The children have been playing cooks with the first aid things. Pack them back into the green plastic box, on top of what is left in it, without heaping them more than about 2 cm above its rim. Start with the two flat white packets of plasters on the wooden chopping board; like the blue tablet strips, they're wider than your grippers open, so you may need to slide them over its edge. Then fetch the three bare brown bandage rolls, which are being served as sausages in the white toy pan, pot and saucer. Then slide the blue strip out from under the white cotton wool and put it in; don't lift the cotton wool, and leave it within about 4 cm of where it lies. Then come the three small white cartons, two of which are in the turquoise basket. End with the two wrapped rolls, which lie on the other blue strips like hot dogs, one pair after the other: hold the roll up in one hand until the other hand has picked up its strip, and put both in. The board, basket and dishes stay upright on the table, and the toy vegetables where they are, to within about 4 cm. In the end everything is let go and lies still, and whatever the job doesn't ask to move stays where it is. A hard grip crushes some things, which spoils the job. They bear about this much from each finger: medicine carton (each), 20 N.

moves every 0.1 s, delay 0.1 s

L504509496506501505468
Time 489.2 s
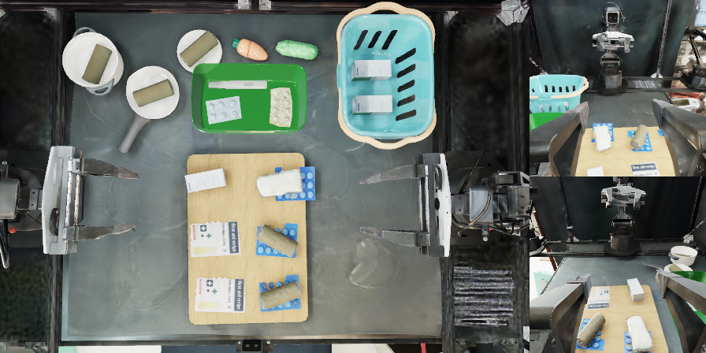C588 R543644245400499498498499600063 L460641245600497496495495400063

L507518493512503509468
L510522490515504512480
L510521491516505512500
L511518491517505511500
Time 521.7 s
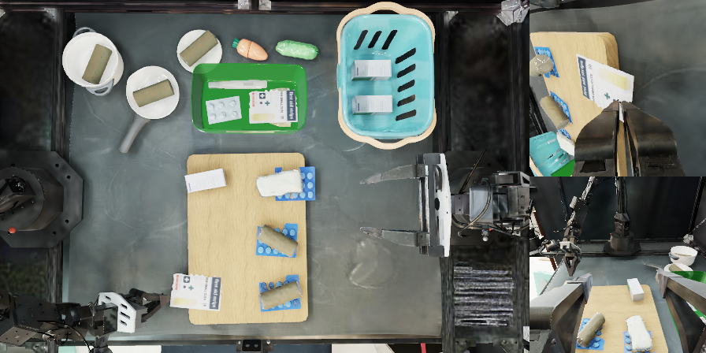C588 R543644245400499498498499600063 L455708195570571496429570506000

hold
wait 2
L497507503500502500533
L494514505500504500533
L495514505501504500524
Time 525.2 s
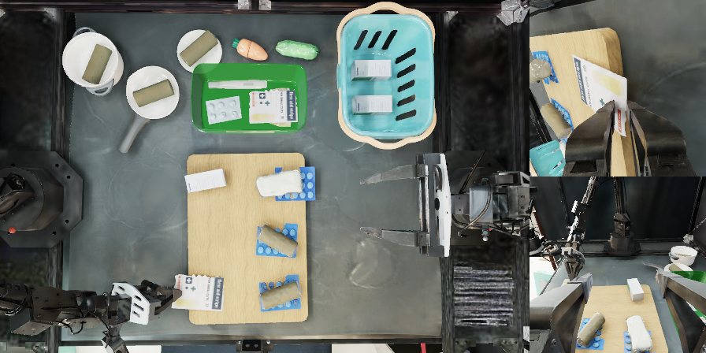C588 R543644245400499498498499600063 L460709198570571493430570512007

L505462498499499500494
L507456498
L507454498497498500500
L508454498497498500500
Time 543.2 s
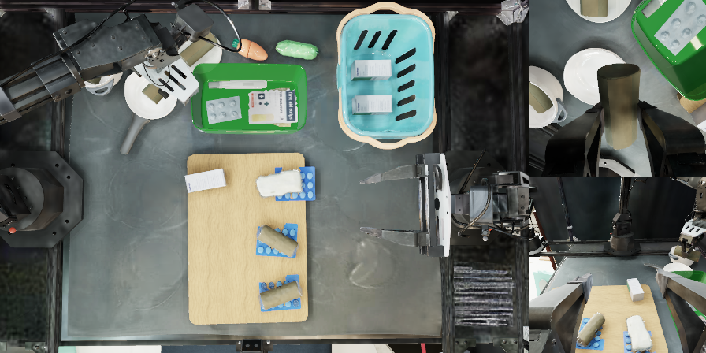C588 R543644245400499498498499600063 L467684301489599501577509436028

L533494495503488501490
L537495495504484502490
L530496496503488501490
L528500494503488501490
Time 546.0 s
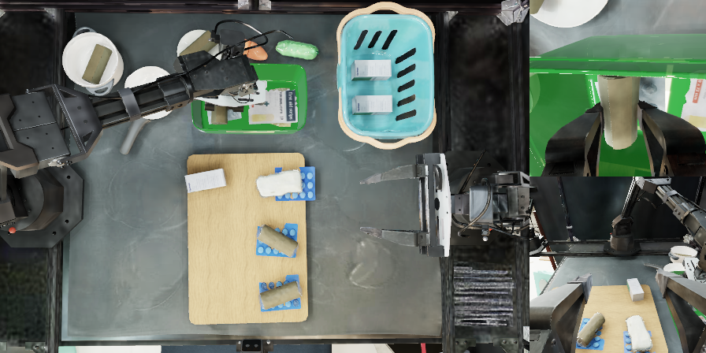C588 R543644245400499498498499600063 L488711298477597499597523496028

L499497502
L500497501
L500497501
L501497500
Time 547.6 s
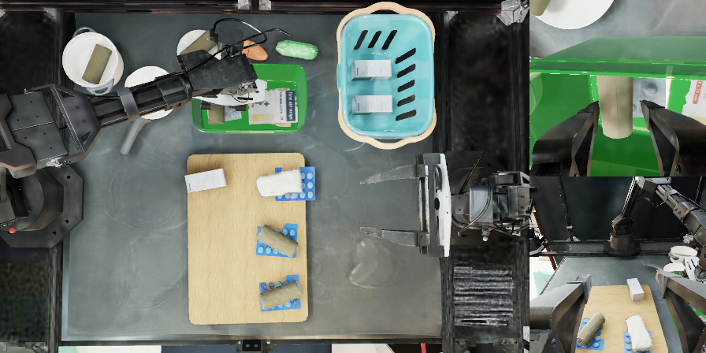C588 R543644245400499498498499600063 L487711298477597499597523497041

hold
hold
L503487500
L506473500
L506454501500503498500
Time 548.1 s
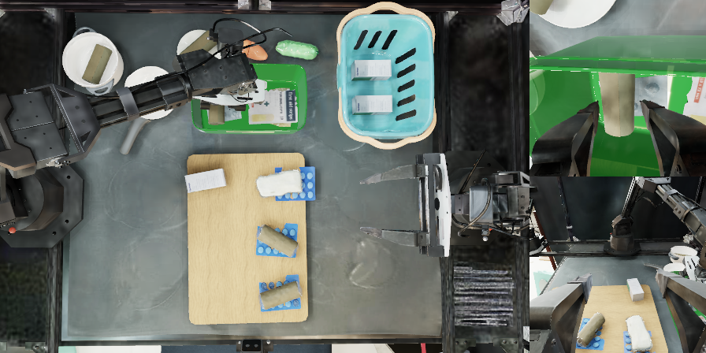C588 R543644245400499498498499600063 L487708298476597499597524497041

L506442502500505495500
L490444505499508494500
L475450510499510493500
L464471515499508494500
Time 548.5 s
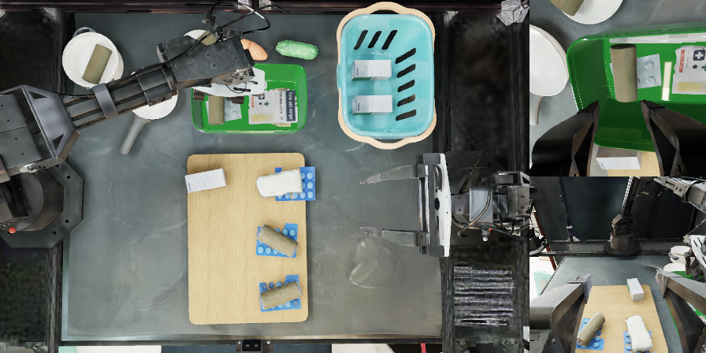C588 R543644245400499498498499600063 L485688299482598501598517488041

L459491517499506496500
L460503515499505497500
L461507513499505497500
L461509513499505497500
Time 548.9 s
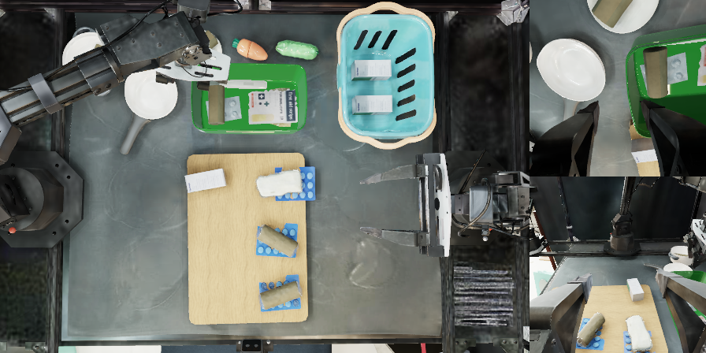C588 R543644245400499498498499600063 L471685304488599501597512481041

L461510513499505497500
L461511513499505497500
L461511513499505498500
L462511513498505498500
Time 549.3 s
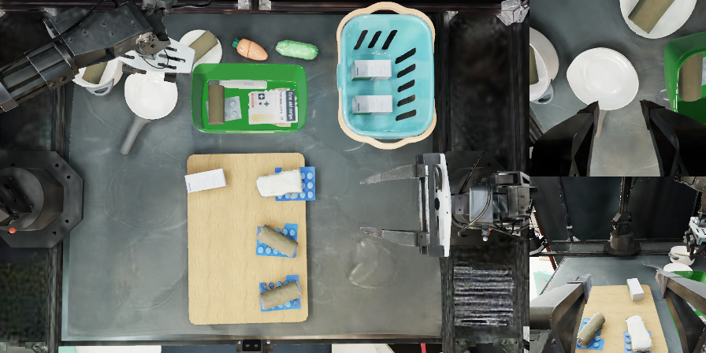C588 R543644245400499498498499600063 L457687309492600502597508475041

L461511513498504498500
L460511514498504497500
L461511513498504497500
L461512513498504497500
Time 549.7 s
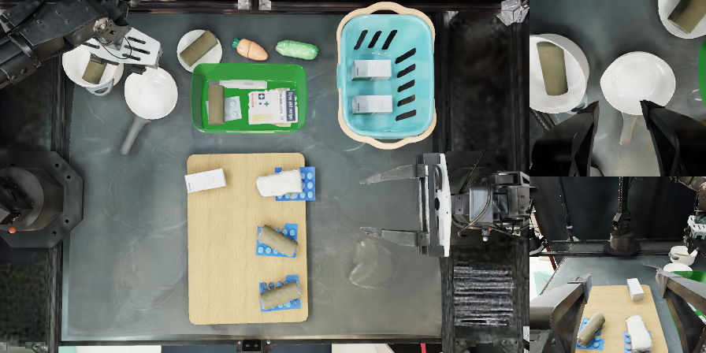C588 R543644245400499498498499600063 L443688313496600501595504470041

L462512512498504498500
L466512511498504498500
L475511508498503499500
L480510506498503499500
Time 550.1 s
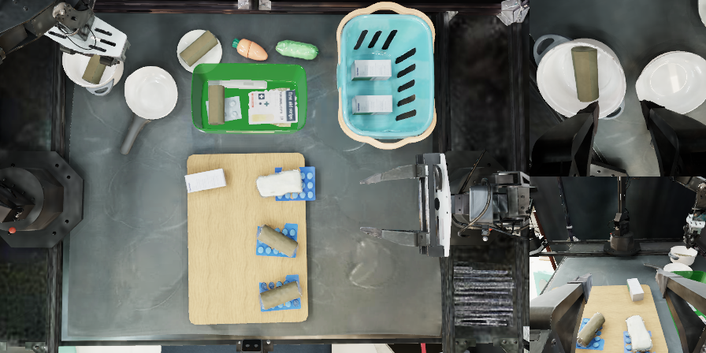C588 R543644245400499498498499600063 L430690317499600501594501465041

L483509504498503499500
L485508504
L487508504
L490508503498501499500
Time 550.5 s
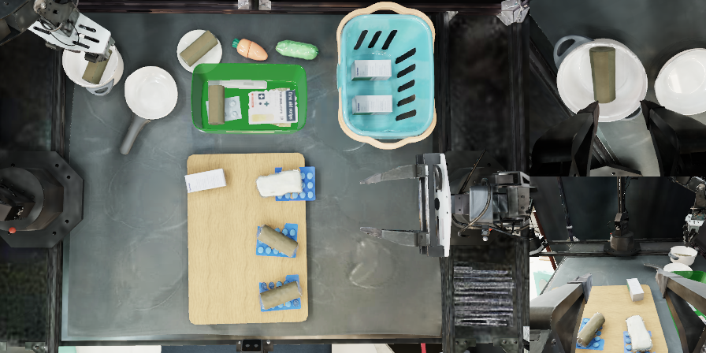C588 R543644245400499498498499600063 L425691319500600501593500463041

L492508503
L491508502498502499500
L492507502
L492507502
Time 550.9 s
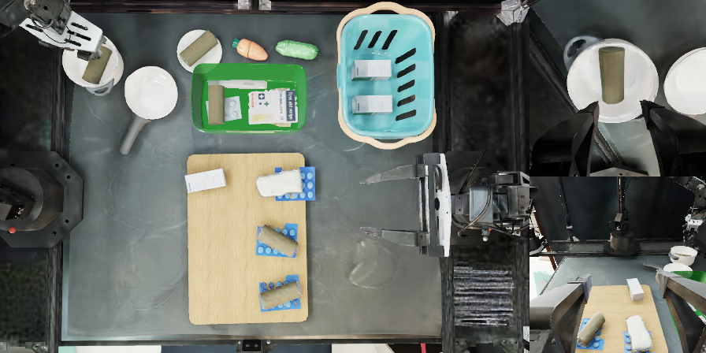C588 R543644245400499498498499600063 L422692320502600500592498462041

L494507502
L497507500
L500506500
L500506499
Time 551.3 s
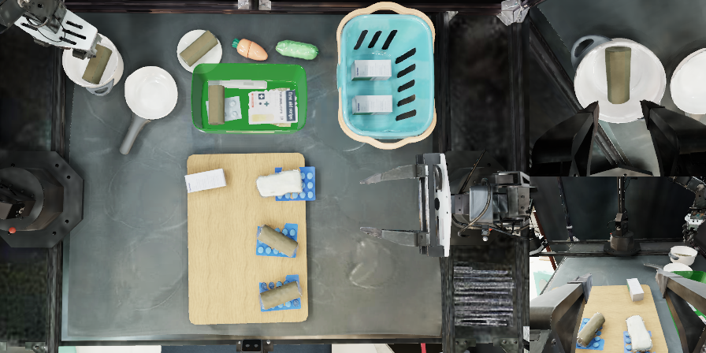C588 R543644245400499498498499600063 L421692321502600500592498462041

L500506499
L500506499
L500506500
L500505499
L500504499
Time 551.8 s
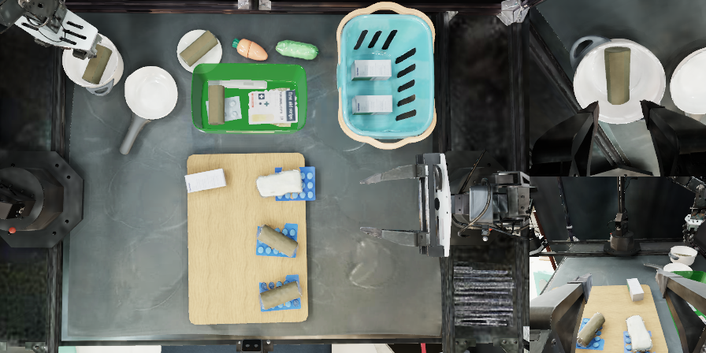C588 R543644245400499498498499600063 L421692321502600500592498461041

L500503500
hold
hold
hold
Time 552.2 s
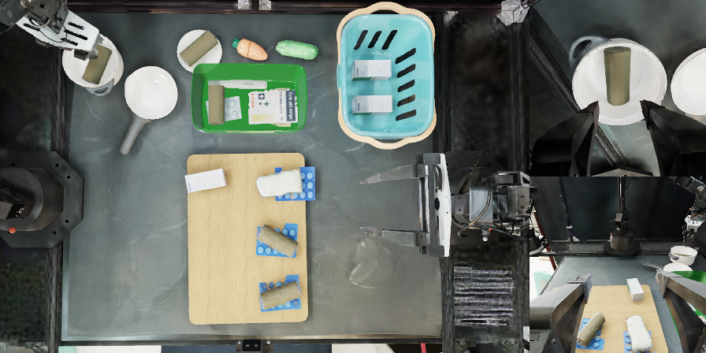C588 R543644245400499498498499600063 L421693320502600499592498461041

hold
L500513499500501500509
L499526499500502500509
L499522499500501500506
L500520500
L500521499
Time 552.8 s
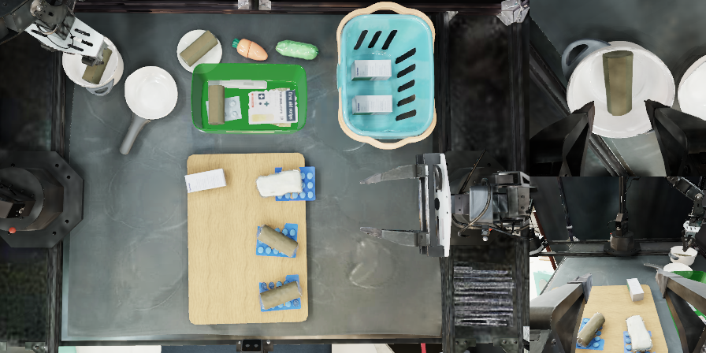C588 R543644245400499498498499600063 L421701320502600499592498460050

L500521499
L500516499
L500513500
L500511500
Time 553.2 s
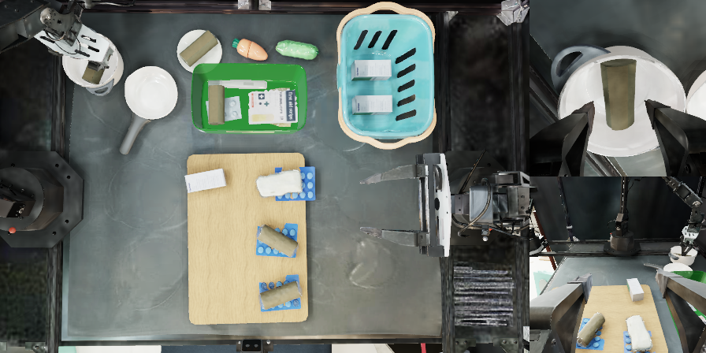C588 R543644245400499498498499600063 L421707320502600499592498460050

L499511499
L499510499
L499509500
L500509500
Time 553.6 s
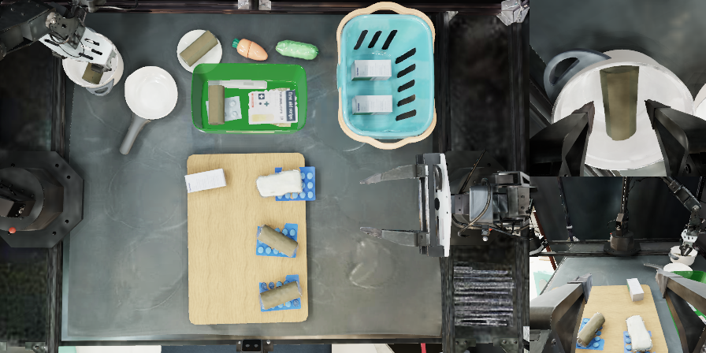C588 R543644245400499498498499600063 L421710320502600499592498460050

L499507499
L499504500
hold
hold
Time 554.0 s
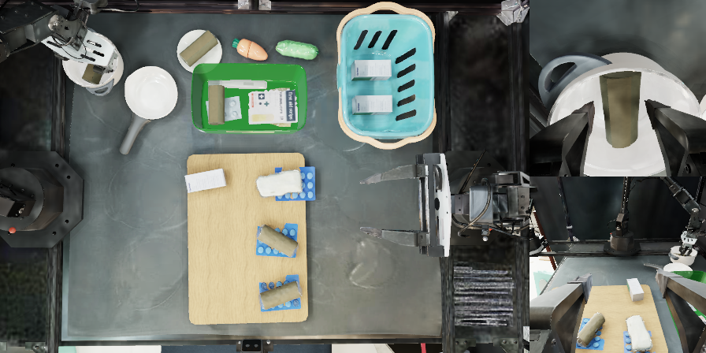C588 R543644245400499498498499600063 L421712320502600499592498460050

hold
hold
L500500500500501500470
L500500500500501500470
L500500499500500500482
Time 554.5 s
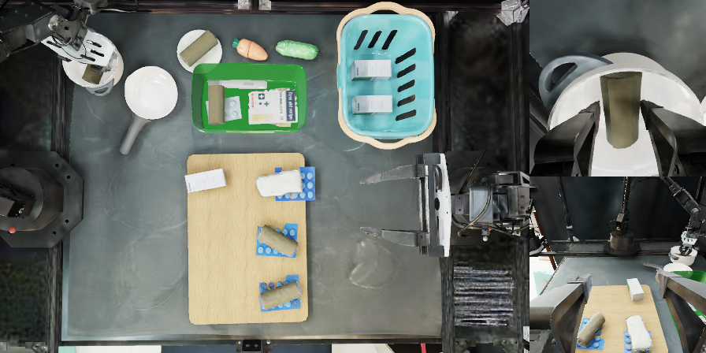C588 R543644245400499498498499600063 L420712320502600499591498460028

L500500499500500500492
L500500500500500500492
L500500500500500500493
L500483500
L500467500
L507450501
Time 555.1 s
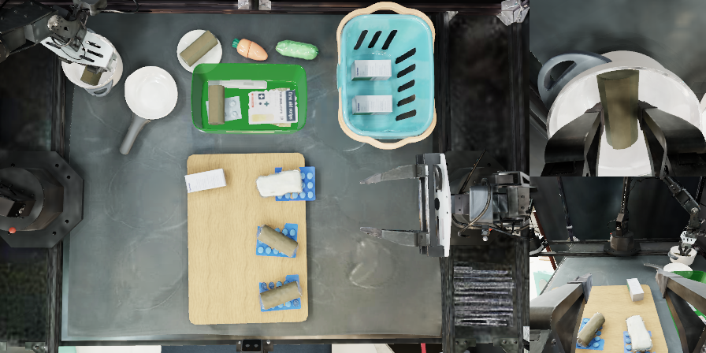C588 R543644245400499498498499600063 L420709318501600496592498460028

L514441503503499499490
L527454500503498500490
L538470495503497501490
L544480493503497502490
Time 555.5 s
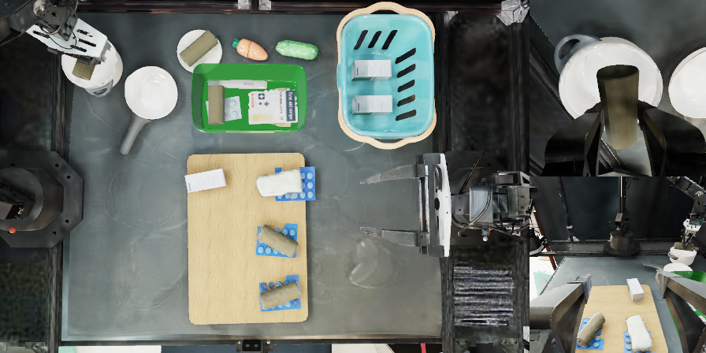C588 R543644245400499498498499600063 L426695318500600497593499464028

L532486496
L531488496502499501490
L534489496502497502490
L542488493502497502490
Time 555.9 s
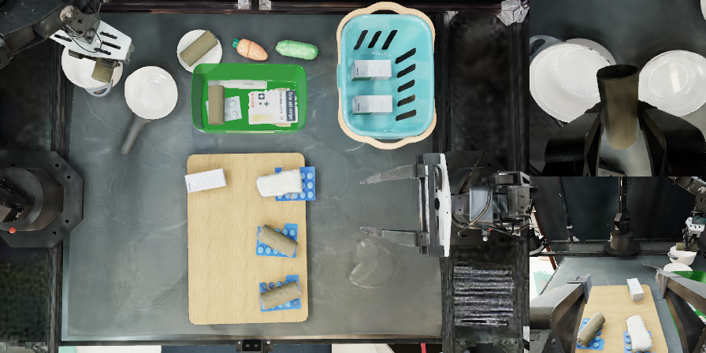C588 R543644245400499498498499600063 L436692315497600499595502468028

L534490495
L533489495501499501490
L536488495502497501490
L542486492502497502490
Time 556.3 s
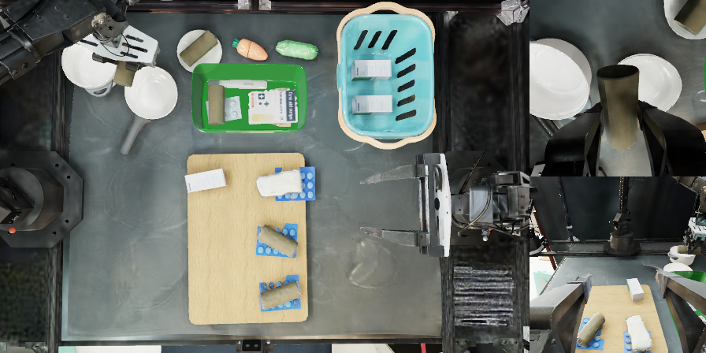C588 R543644245400499498498499600063 L448690313494600499596505471028

L533489494
L532489494501499501490
L536488494502497501490
L542486491502497502490
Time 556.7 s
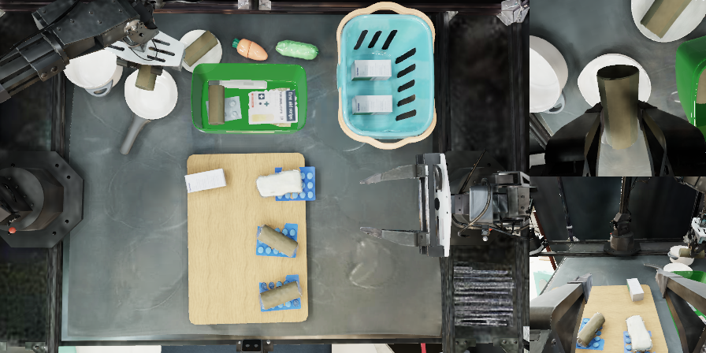C588 R543644245400499498498499600063 L459687310492600499596508475028

L533488492
L533488493502499501490
L537487493502497501490
L542485491502496501490
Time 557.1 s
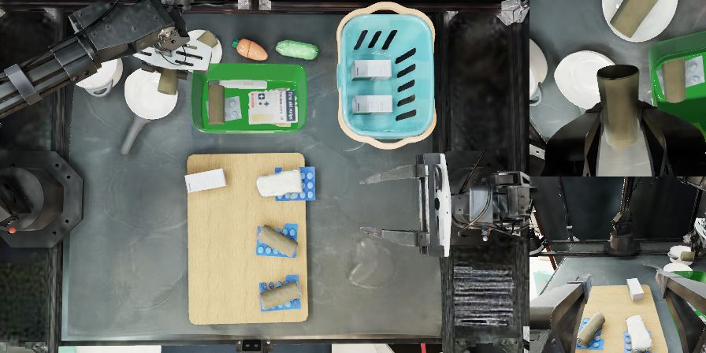C588 R543644245400499498498499600063 L470685308489599499597511478028

L533487491
L532488491502499501490
L536487492502497501490
L542485490502496501490
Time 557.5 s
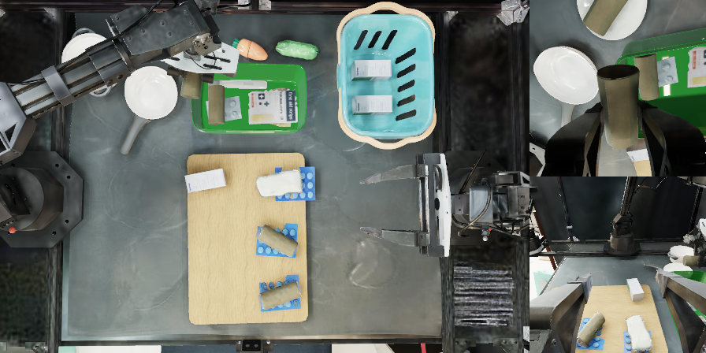C588 R543644245400499498498499600063 L481683305486599499597514482028

L532487491
L531495490501498501490
L535502491502496502490
L539507489502495503490
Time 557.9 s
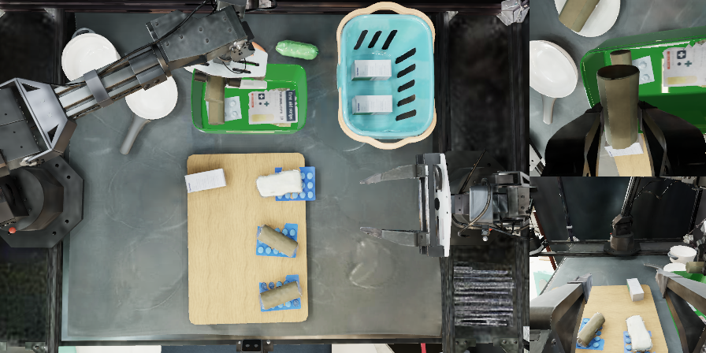C588 R543644245400499498498499600063 L492684303482598499598517487028

L529517489502495502490
L518525492502496501490
L511530497502495501490
L508520499502497500490
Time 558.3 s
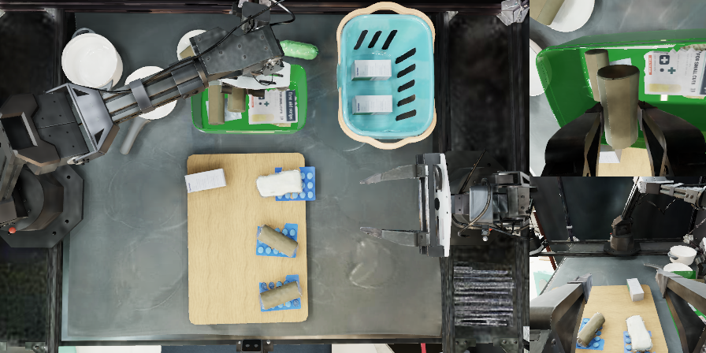C588 R543644245400499498498499600063 L499694301479598499597521493028

L503520498502498501490
L501519497
L500521496501499500490
L501518496501499500490
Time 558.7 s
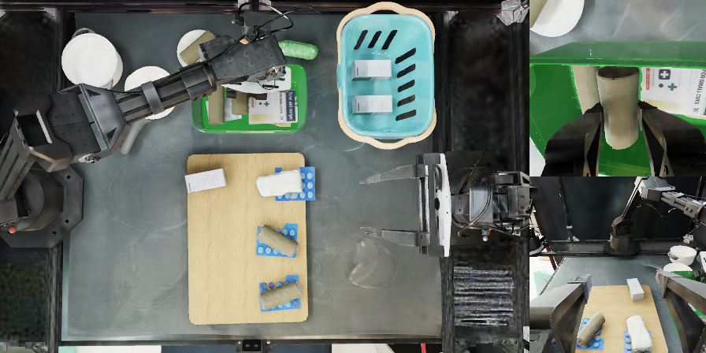C588 R543644245400499498498499600063 L499703301477597499597523496028

L501510497
L501507497
L500505497
L500505497
